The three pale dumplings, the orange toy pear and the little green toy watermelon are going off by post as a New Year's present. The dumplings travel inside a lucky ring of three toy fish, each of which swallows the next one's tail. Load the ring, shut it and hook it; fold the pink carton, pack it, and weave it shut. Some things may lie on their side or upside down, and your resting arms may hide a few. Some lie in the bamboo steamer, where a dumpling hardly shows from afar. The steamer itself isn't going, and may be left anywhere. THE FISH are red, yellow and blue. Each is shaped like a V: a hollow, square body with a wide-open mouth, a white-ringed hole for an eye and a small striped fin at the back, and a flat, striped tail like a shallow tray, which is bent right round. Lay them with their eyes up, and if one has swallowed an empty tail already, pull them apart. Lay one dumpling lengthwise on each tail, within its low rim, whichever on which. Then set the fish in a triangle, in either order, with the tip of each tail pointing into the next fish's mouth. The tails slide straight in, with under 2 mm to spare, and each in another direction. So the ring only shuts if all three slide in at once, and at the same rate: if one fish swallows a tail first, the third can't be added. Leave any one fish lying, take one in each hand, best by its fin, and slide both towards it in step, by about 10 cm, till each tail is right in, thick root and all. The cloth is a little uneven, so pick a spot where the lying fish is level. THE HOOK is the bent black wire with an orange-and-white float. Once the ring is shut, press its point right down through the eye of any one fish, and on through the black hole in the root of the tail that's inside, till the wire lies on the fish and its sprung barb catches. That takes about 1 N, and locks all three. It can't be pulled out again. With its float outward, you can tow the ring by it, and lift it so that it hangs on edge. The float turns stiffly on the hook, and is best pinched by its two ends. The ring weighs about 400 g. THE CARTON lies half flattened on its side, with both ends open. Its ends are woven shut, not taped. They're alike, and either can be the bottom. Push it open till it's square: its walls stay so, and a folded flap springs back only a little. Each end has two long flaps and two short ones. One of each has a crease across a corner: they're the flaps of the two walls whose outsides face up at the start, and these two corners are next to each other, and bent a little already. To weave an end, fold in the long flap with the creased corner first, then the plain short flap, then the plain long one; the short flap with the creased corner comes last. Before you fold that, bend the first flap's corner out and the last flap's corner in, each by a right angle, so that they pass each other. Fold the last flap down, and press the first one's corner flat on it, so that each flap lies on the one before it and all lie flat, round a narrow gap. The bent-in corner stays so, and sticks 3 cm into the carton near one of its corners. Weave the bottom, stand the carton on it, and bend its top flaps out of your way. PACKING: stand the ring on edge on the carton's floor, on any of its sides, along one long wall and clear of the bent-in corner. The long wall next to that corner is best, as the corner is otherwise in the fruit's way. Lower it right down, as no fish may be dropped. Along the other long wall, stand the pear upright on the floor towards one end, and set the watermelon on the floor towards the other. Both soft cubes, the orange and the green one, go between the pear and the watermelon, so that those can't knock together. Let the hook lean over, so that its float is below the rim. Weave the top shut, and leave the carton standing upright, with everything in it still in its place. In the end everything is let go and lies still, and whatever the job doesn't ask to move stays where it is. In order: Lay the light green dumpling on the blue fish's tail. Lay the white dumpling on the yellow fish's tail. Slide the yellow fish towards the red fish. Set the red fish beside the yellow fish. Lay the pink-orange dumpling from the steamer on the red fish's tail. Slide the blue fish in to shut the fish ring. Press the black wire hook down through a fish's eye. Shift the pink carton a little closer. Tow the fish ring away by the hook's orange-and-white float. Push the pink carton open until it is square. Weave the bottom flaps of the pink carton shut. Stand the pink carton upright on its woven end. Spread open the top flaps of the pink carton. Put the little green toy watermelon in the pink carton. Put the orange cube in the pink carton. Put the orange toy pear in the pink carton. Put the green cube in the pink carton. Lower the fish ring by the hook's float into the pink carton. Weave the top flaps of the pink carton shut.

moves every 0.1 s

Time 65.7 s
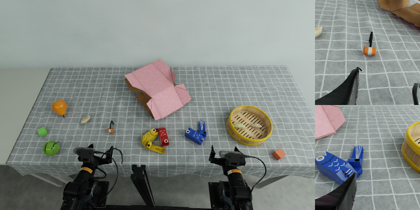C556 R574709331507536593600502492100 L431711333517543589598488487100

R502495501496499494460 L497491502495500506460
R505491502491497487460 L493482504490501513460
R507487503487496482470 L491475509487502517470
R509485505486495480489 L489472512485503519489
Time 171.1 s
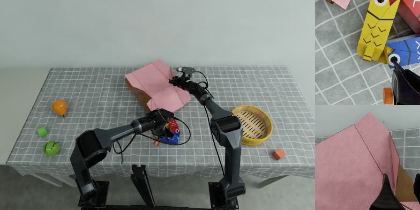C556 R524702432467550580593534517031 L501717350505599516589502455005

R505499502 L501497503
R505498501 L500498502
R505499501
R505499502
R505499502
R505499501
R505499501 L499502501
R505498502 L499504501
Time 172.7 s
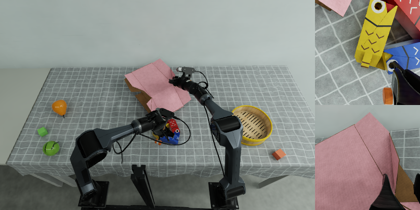C556 R524702432468550580593533517031 L503718351508598518589501455005

R504499501 L496522497498500502496
R504499501 L496525497497500503495
R504499501 L496528496497500503496
R504499501 L494529495497500504496
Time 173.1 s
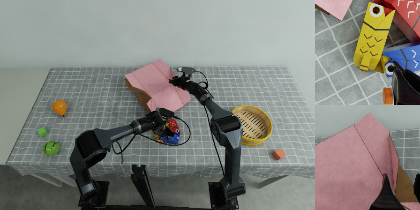C556 R524702432468550580593533517031 L504718352511597520589499454005

R504499501 L493529494496500504496
R504499501 L492528493495500505496
R504499501 L491528492495500506496
R504499501 L491528491495500506496
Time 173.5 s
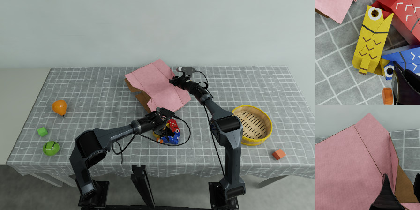C556 R524701433468550581593532517031 L504718353512597521589499454005

R503500500 L491528491494500506496
L490528491494500506496
L490528491495500506496
L490528491495500506496
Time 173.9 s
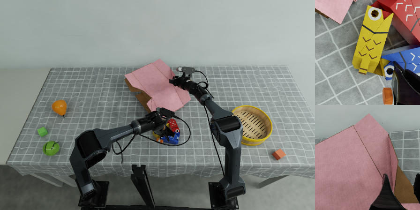C556 R524701433468549581593532517031 L504718353512597521589499454005

L490528491494499506496
L490528491494499506496
L490528491494500506496
L490528491494500506496
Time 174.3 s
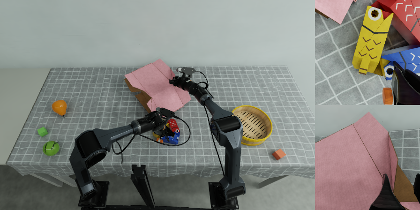C556 R525702432468550581593531517031 L504718353512597521589499454005

R500498500 L490528491494500506496
R500498500 L490528491495499506496
L490528491495499506496
L500500500500500500496
hold
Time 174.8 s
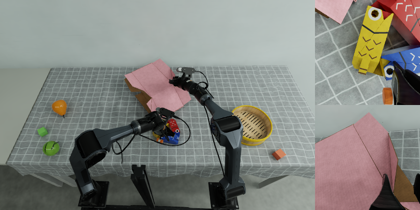C556 R525702432468550581593532517031 L504718353512597521589499455005

L499504499
L499504499
L498500498
L498495498
L496492497498500502496
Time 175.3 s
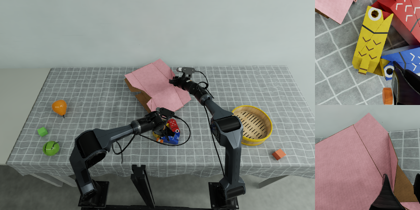C556 R525702432468550581593532517031 L504718353512597521589499455005

L494488496498500503496
L492488493495500505496
L490489490493499507496
L492492491494500506496
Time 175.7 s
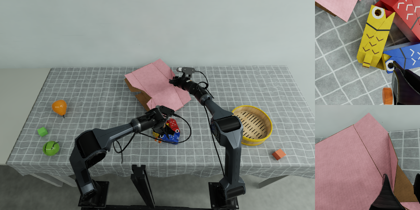C556 R525702432468550581593532517031 L502714352508598519590502455005

L495497493496500504496
L497501495497500502496
L498502496
L498502496
L498502496
L499502496
L499502496
L499502496
L498502496
L498502496
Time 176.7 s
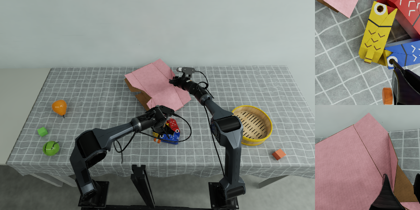C556 R525702432468550581593532517031 L502713352506598517590502456005

L499501496
L499501497
L498501497
L498501497
L499501497
L499501497
L499501497
L499501498
L499501498
L499501498
L499501498
hold
L499501498
L499501498
L499501498
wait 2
L499499500
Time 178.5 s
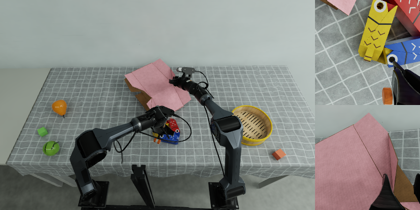C556 R525702432468550581593532517031 L501713351505599516590502456005

L500497501
L500496501501501499496
L501497501
L502497501
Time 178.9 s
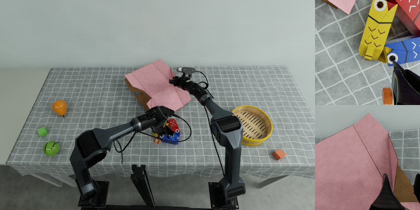C556 R525702432468550581593532517031 L501713351505599516589503455005

L501497501
L501497501
L501497502
L501497502
L501498501
L502497501
L502497501
L501497501
L501497502
L501497502
L501497501
L502497501
L501500501
L501502501
L501504501
L501505501
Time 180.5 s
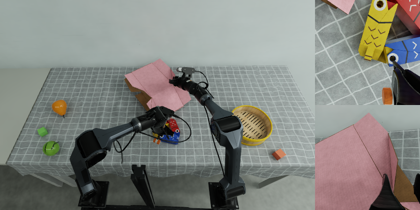C556 R525702432468550581593532517031 L501714351505599516589503455005

L501505501
L501506500
L502506500
L501507501
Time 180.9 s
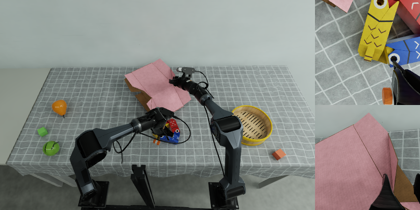C556 R525702432468550581593532517031 L501716350505599516589503454005

L501504501
L501503501
L501502501
L501501501
L501501501
L501501501
L501501501
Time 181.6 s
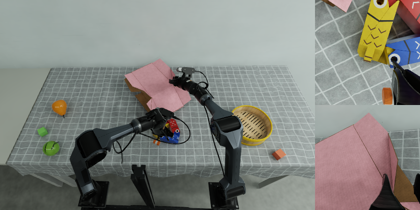C556 R525702432468550581593532517031 L501717350506599516589502454005

L501501501
hold
hold
hold
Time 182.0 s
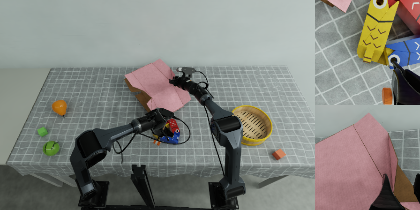C556 R525702432468550581593532517031 L501717351506598516589502455005

hold
hold
L500502501
L500504501
L500505501
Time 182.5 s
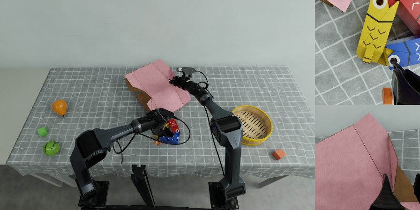C556 R525702432468550581593532517031 L501717351507598516589501455005

L500506501
L500507501
L500508501
L500507501
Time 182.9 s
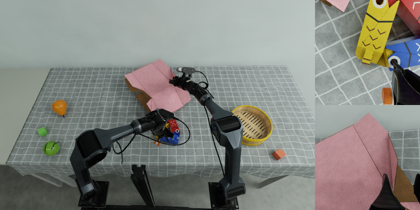C556 R525702432468550581593532517031 L502719351507598516589501455005

L500505501
L499503501
L499503501
L499503501
L499503501
L499503501
L499502501
L499502500
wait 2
L499504500
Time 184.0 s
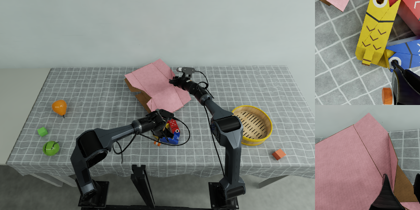C556 R525702432468550581593532517031 L502720351507598517589501455005

L499508500
L499511500
L499512500
L499512499
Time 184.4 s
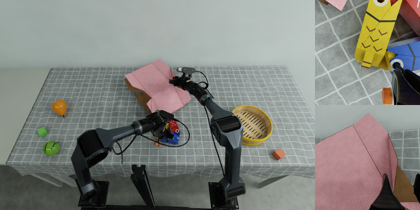C556 R525702432468550581593532517031 L502722351507598517589501455005

L499511499
L499508499
L499508499
L499509499
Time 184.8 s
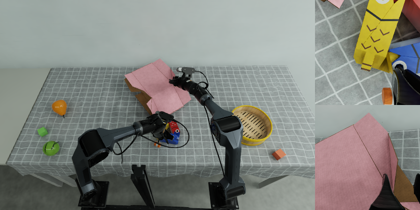C556 R525702432468550581593532517031 L502725351507598517589501455005

L499508499
L499506499
L498503499
L498503499
L499503499
L499503499
L498503499
L498503499
L499503499
L499503499
L498503499
L498503499
L498503499
L498503499
L499503499499500501514
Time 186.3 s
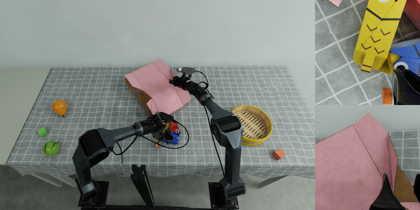C556 R525702432468550581593532517031 L502726351507598517589501455006

L499502499499500501513
L499502499499500501510
L499502499
L499502499
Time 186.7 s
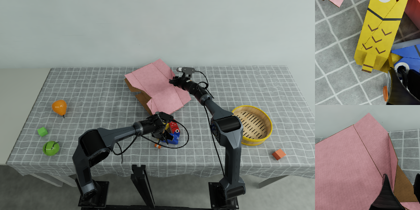C556 R525702432468550581593532517031 L501726351507598517589501455017

L499502498
L500495498
L500488498
L499482498
L501476499
L502479500
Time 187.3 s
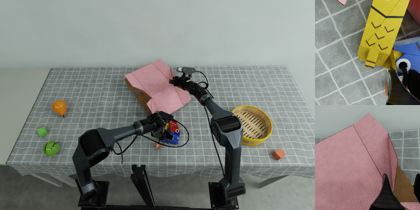C556 R525702432468550581593532517031 L500724351504599516590503456017

L503483500
L503487499
L503489499
L503489499
L503489499
L503489499
L503489499
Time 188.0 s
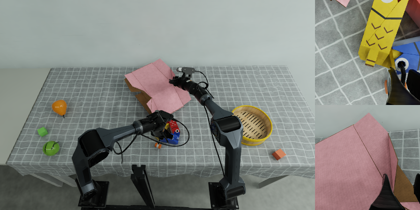C556 R525702432468550581593532517031 L500722351504599516590503456017

L503489499
L503491500
L503494500
L502497499
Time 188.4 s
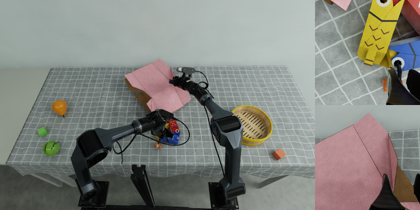C556 R525702432468550581593532517031 L501720351506598516589502455017

hold
hold
hold
L504501503500500500483
L507503506500500500483
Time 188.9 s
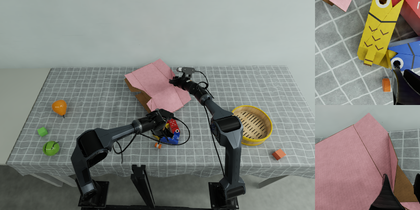C556 R525702432468550581593532517031 L502719351506598517589502455003

L506504505500500500494
L503507502
L500510501
L500512501
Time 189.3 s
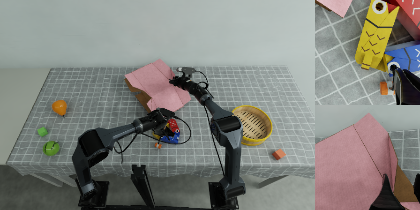C556 R525702432468550581593532517031 L503719352507598517589502455000

L500513501
L501514502
L501515503
L501515503
